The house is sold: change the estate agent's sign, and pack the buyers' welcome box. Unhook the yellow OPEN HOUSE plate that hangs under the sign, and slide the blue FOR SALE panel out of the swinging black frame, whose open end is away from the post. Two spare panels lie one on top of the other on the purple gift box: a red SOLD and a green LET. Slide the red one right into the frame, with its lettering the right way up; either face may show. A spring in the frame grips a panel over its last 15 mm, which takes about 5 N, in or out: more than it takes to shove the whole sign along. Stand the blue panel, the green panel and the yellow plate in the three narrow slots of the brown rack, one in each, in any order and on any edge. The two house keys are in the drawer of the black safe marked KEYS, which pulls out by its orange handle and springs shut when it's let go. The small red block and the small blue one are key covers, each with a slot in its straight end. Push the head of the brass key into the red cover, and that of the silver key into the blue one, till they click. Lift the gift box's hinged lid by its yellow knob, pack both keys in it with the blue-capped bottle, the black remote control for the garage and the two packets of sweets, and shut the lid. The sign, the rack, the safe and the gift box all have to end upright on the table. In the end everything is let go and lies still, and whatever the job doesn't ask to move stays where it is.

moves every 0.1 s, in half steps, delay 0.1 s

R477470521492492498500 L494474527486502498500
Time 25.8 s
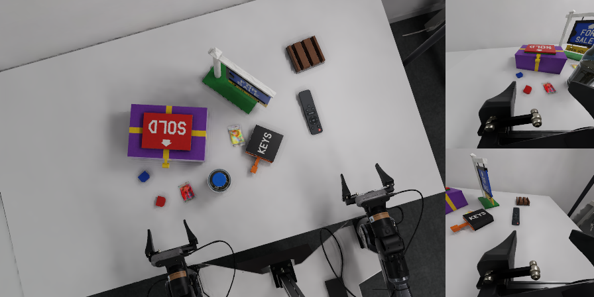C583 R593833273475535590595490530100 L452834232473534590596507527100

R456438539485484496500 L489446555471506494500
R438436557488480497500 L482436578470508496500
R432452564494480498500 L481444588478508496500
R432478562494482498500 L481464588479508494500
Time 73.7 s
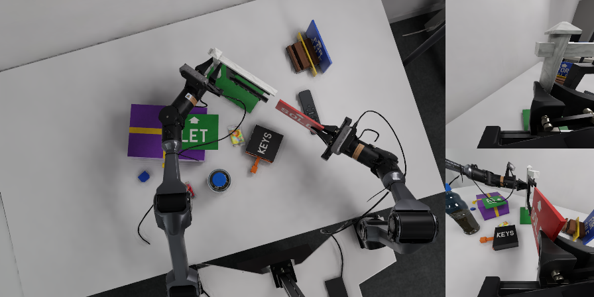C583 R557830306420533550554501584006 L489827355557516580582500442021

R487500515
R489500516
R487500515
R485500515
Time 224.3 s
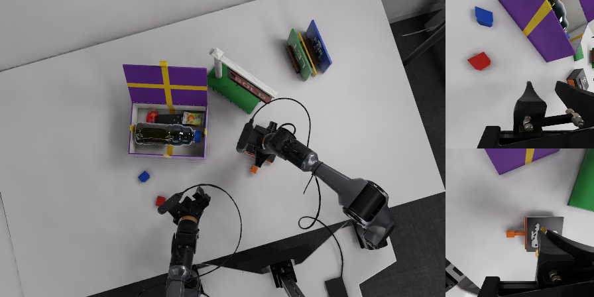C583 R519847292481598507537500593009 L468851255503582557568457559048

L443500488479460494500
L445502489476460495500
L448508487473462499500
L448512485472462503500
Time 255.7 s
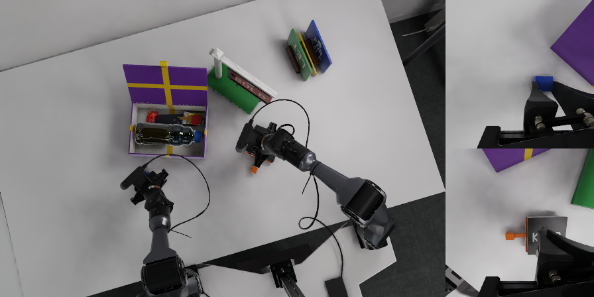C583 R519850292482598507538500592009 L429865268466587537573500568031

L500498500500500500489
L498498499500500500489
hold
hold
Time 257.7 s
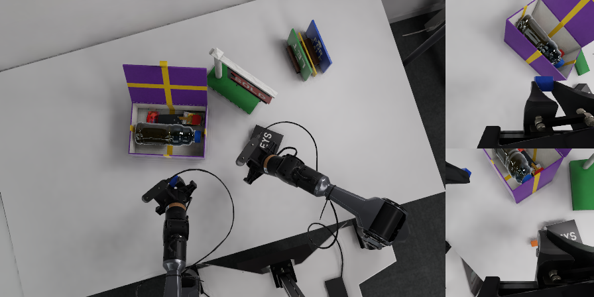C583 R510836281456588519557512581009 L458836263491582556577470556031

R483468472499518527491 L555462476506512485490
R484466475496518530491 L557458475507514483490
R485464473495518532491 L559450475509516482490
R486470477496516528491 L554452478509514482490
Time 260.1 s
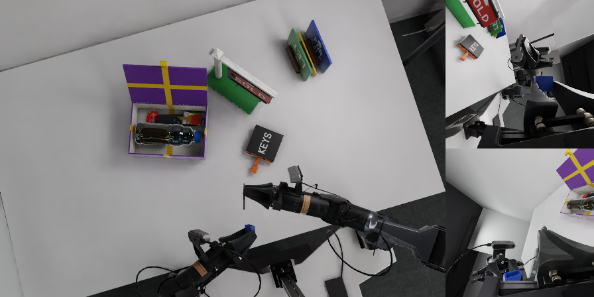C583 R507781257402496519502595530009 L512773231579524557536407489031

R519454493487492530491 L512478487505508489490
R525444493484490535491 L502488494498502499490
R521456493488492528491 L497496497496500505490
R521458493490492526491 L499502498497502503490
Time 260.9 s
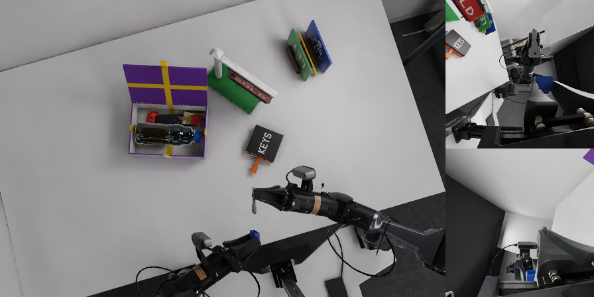C583 R512767255405471513473595516009 L513769229582519555531406485031

R508492500500498508491 L504506509501502498490
R504500501 L504506514
R503502503 L503504518499500498490
R501504502 L503502520
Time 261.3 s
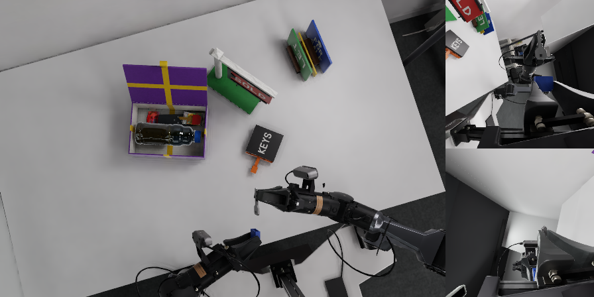C583 R513765255406468512470594515009 L514770230582518554531406484031

R501504502 L502500521501498496490
R501504502 L500500523
R499504502 L499498518
R499504502 L499500512
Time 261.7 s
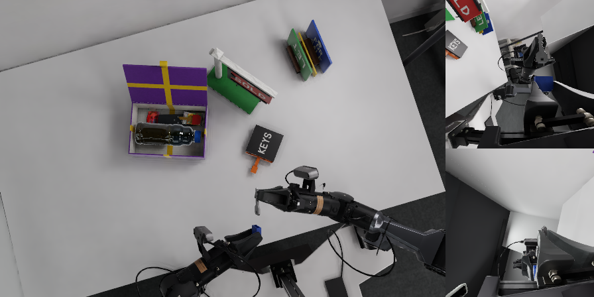C583 R513766255406467512469594515009 L515769232583517554530406484031

L497500510
R498504501 L497500510
L498502508
L498500508
L498502506
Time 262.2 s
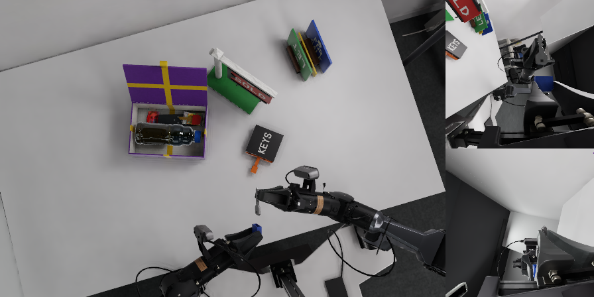C583 R513766255406467512469594516009 L515769233582516554529406484031

L499502504
hold
hold
hold
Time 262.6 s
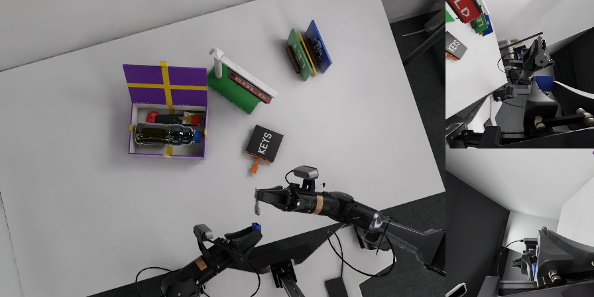C583 R513766255406467512469594515009 L514770233582516555529406484031

hold
L500498508
L500498515
L501496517
L502494509
L502490507
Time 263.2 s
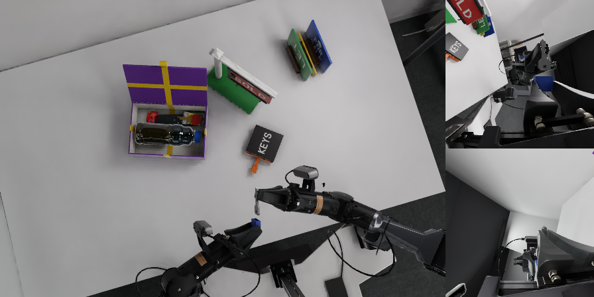C583 R513766255406467512469594515009 L514771237582517555529406486031

L502488509
L502488507
L504490501
L505492495
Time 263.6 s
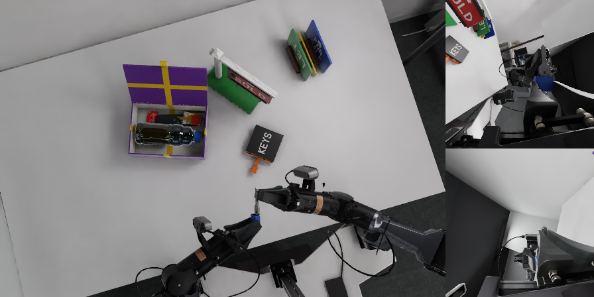C583 R513766255406467512469594515009 L514770239581517556529405486031

L504492493
L504492493
L504492493
L504492493
L504494493
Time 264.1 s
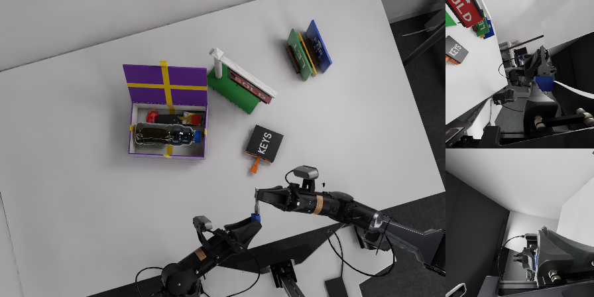C583 R513766255406467512469594515009 L514769239581516556529406485031

L502498494
hold
hold
hold
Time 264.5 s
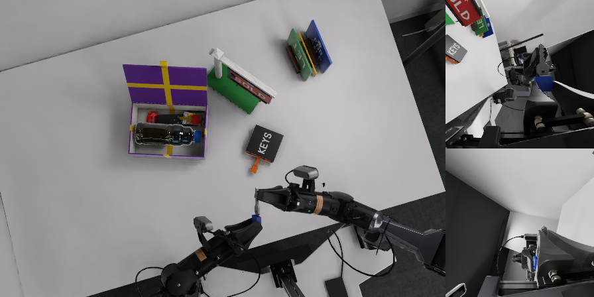C583 R513766255406467512469594515009 L514769238582516555529406484031

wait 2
L501498502
L503498503
L502498507
L501498511
L499498518
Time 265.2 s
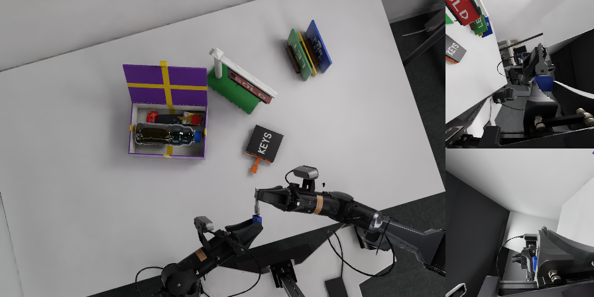C583 R513766255406467512469594515009 L515769238582516554529406484031

L498498520
L497496524
L499496527
L499496527
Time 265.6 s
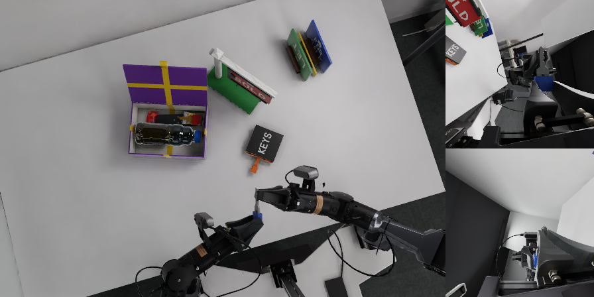C583 R513766255406467512469594515009 L515768241582517554529406484031

L500496523
L498496520
L498498514
L499498512
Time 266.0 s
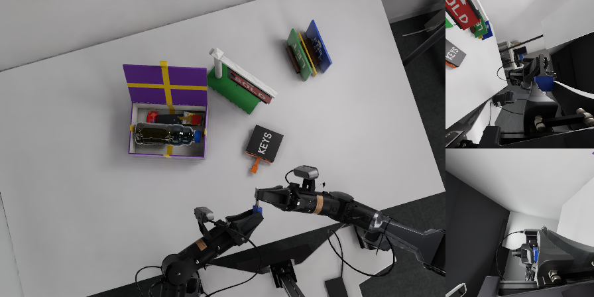C583 R513766255406467513469594515009 L515768244583517554529406484031

L499498510
L497498510
L498498501
L499500496
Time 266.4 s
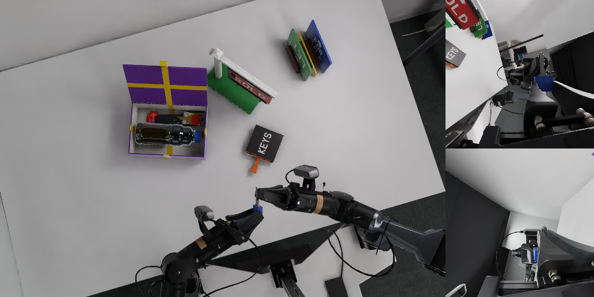C583 R513766256407467513469594516009 L515768244583517554529406484031

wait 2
L498502501
L498504501
L497504503
L497504503
L498504501
L498504501
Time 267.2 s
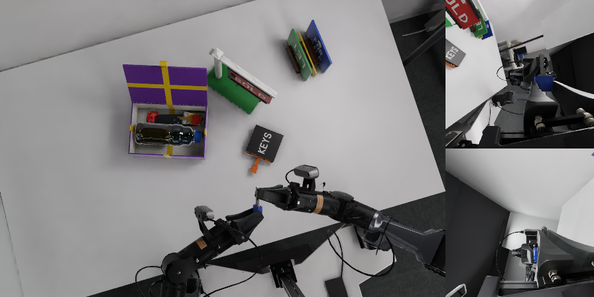C583 R513766256407467513469594515009 L515768244582516554529405485031

L498504501
hold
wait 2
R500498500500500500514
R501498498500500500512
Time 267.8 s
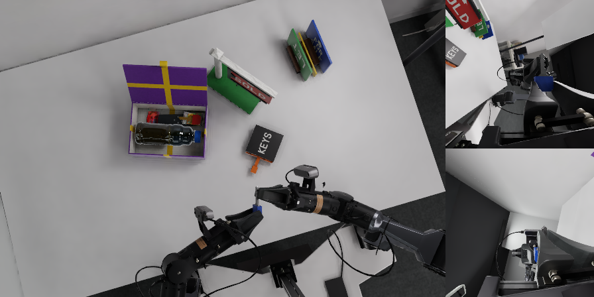C583 R513766256406467513469594515011 L515768244582517555529405485031

R500498500500500500509
hold
L502496499
L502496499
R530508498
R556520493
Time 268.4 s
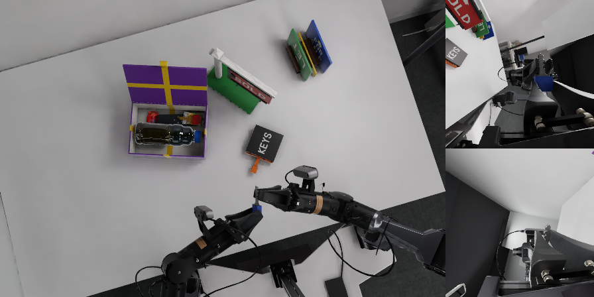C583 R513766255406467512469594515020 L515769245582517555529405486031

R560522492
R552512523500510500500 L489508518495494505490
R545504554500520500500 L475522537487486511490
R542502570499524502500 L468528547484482514490
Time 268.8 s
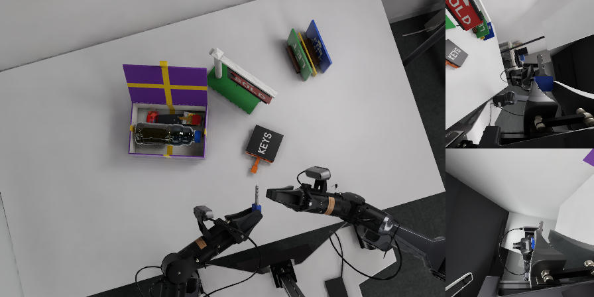C583 R522769258407468517471594517020 L513769246580519557532406487031

R543502575499528502500 L464536552479480515490
R545500575499528502500 L463538556478480512490
R547500578499530502500 L461538557478478512490
R551498577499530502500 L459538557480478513490
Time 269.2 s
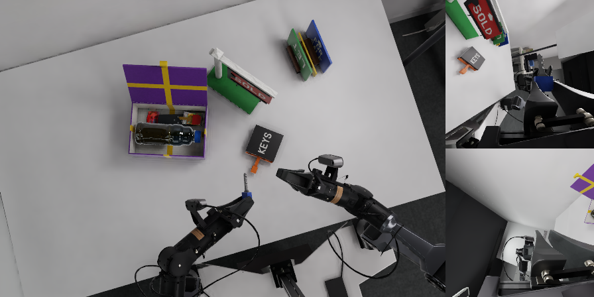C583 R529769271411468532474594521020 L508775254571533562540408502031

R556498574499530502500 L457538556480478513490
R556500572500528500500 L456536558480476513490
R539500546502518501500 L453540562477474514490
R521498521501508502500 L448542564477474514490
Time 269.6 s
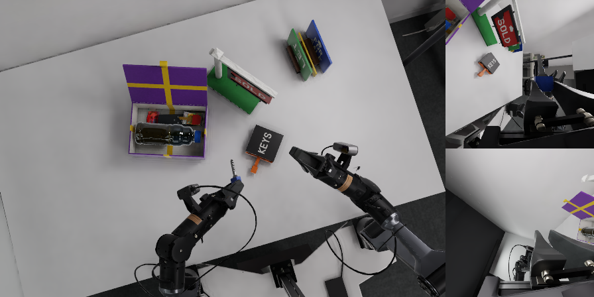C583 R537769283417468546478594525020 L501782264560546565546413519031

R509498505 L453536555482476513490
R504500501 L453538555482476513490
R503502503 L452540559480476513490
R503504503 L455538556482476512490
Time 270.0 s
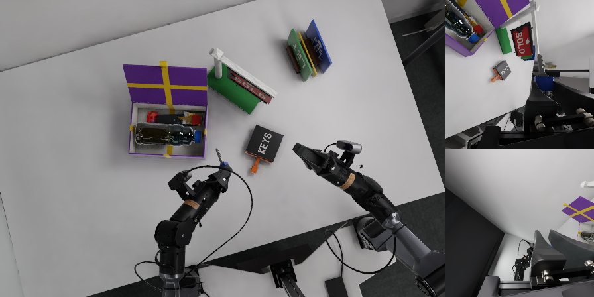C583 R538769283417467546477594526020 L493789273548559565549421535031

R503502503 L453540555482476512490
R501504502 L451542557482474513490
L454538553484476512490
L452542553482476513490
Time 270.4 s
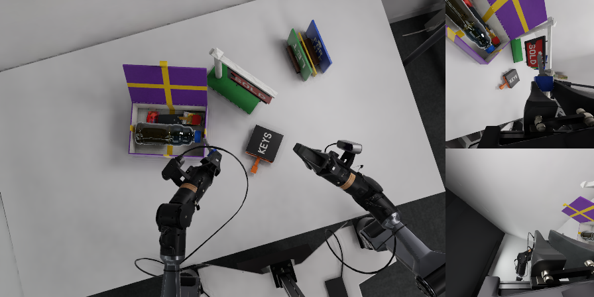C583 R538769283417467546477594526020 L487795281537568564550428548031

L451546555482474513490
L455542550484476514490
L453548547482476513490
L453550547482476513490
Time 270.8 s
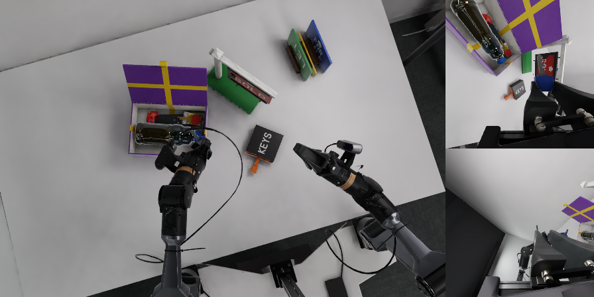C583 R538769283418467546477594526020 L478803291521577561547438563031

L456548544482478513490
L456552544482476513490
L454554543481474515490
L457552540484476514490
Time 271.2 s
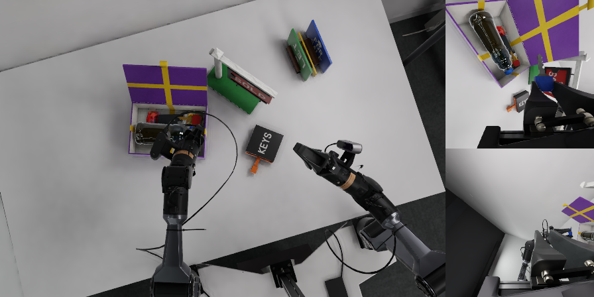C583 R538769284418467546477594526020 L472811298509583556543446573031

L458554538483474516490
L456556539485474517490
L459550536485474517490
L457554535485474517490
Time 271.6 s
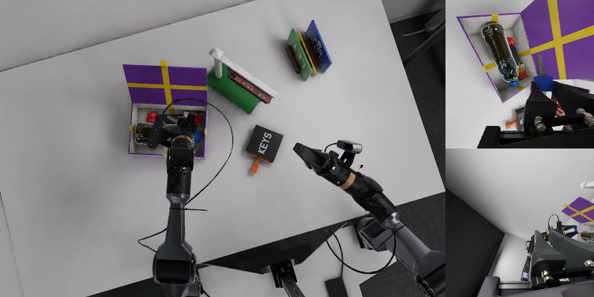C583 R538769284418467546477594526020 L463821306493588547535458584031

L455556535485472517490
L458554532487474517490
L459558528487474517490
L459562528487476517490
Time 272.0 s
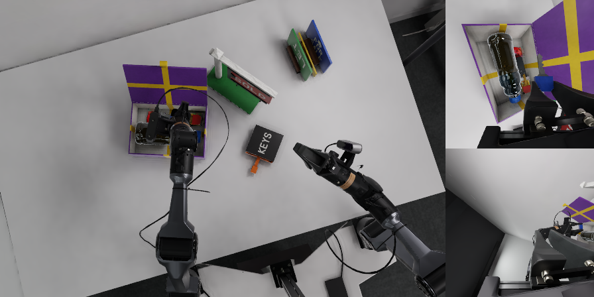C583 R538769284418467546477594526020 L456831312479590539526467591031

L461560526489476516490
L472560519492484512490
L480556511496490507490
L486548506496494505490
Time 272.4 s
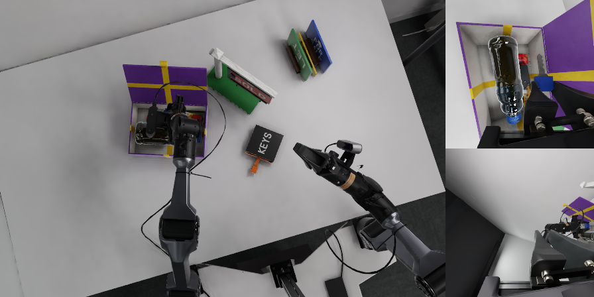C583 R538769284418467546477594526020 L451842316470590531519473595031

L490540507
L491528504
L491526502
L491522502
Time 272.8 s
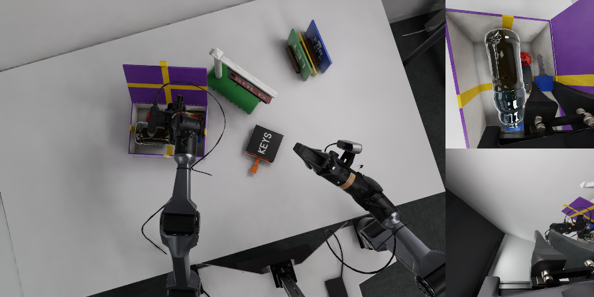C583 R538769284418467546477594526020 L451847317469590531518474595031

L493522502
L491524502
L492522500
L492522500
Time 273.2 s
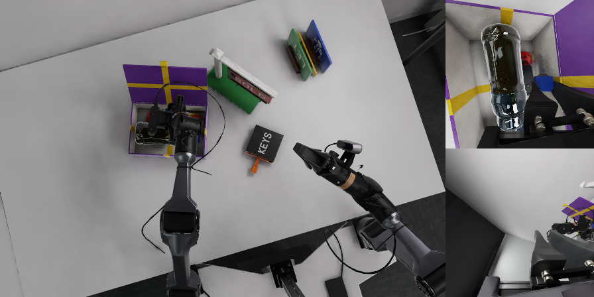C583 R538769284418467546477594526020 L451850317469590531518474595031

L492520500
L492516500
L494510498
L494506498
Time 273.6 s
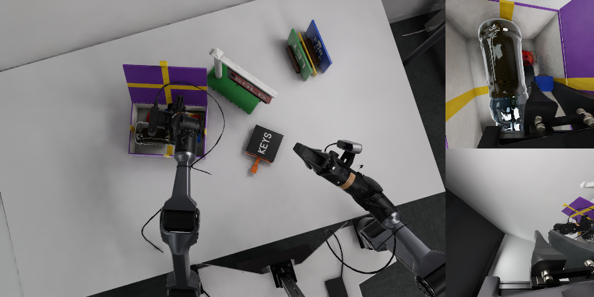C583 R538769284418467546477594526020 L450852318469590531518474595031

L494504498
L494504498
L494504498
L497502497
L497502497
hold
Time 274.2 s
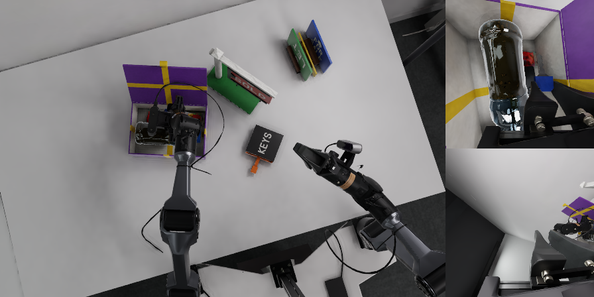C583 R538769284418467546477594526020 L450852317468590531518474595031

hold
hold
hold
L500498500502500501514
L500498500502500501506
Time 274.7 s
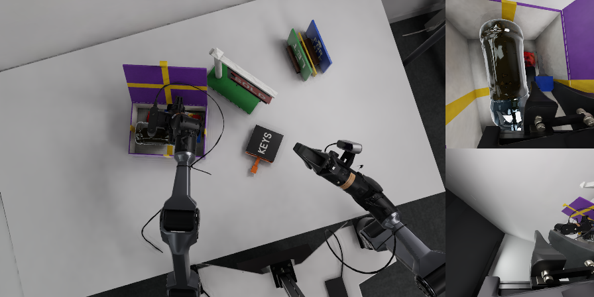C583 R538769284418467546477594526020 L450853317468590530518474595035

hold
hold
hold
hold
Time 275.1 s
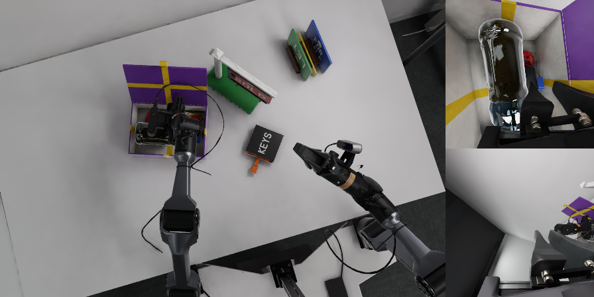C583 R538769284418467546477594526020 L450853317468589531518474595037

hold
L505464495
L510432488
L498414491498512501500
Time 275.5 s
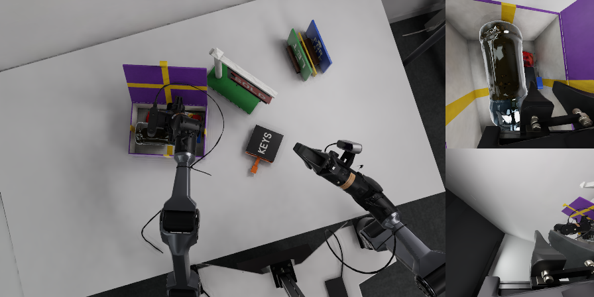C583 R538769284418467546477594526020 L449849317467589532518473595037

L491414495493522502500
L480438503493536504500
L467460505492542506500
L464470510496548507500
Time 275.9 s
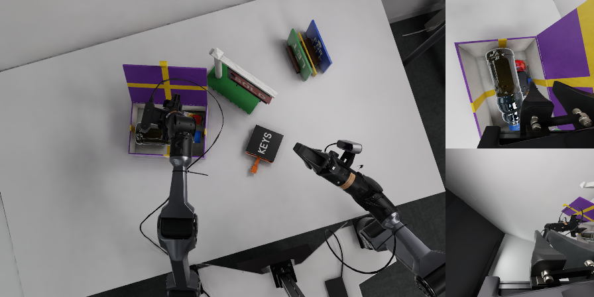C583 R538769284418467546477594526020 L446837317470589534533477591037

L468470518503550505500
L476462524511550505500
L482460526517550505500
L489460524519548507500
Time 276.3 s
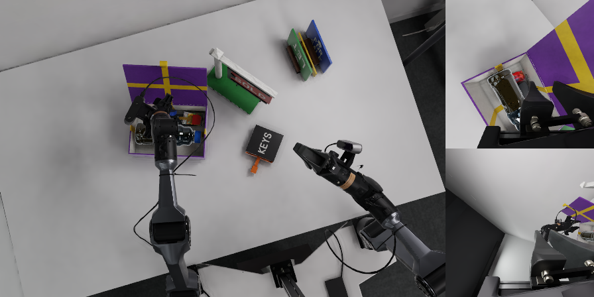C583 R538769284418467546477594526020 L440833319476588541554477581037

L493460525521548508500
L497458526524544511500
L500454529526544512500
L504452530529540515500
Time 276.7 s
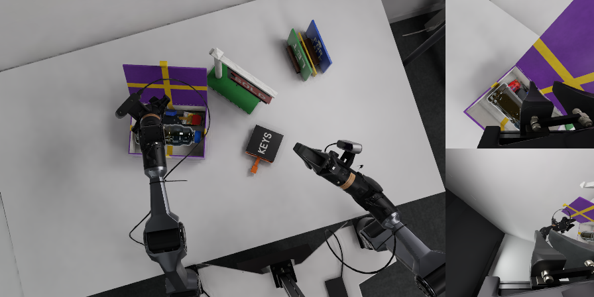C583 R538769284418467546477594526020 L438826322485581557576473559037

L508450529531540515500
L512450530532538518500
L514448531532536519500
L518446532533532522500
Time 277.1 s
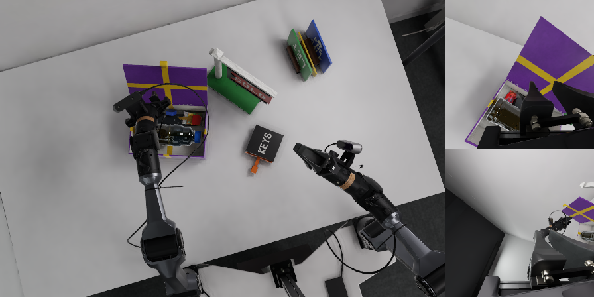C583 R538769284418467546477594526020 L439819326492570571589473536037

L522446533533532522500
L526444534535530524500
L528444533535528524500
L532442532534526526500
